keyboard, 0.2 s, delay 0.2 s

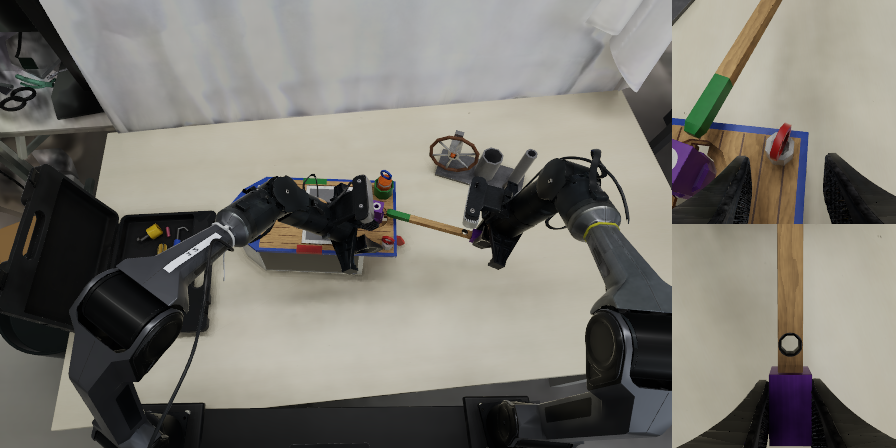R 263 710 325, -24 97 7, 32 0 95, 20. L 58 693 318, 70 71 5, 9 -2 -100, 39. Camera 866, -1 90 45, 100 1 0

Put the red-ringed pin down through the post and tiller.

R> x20 L> d7 f7
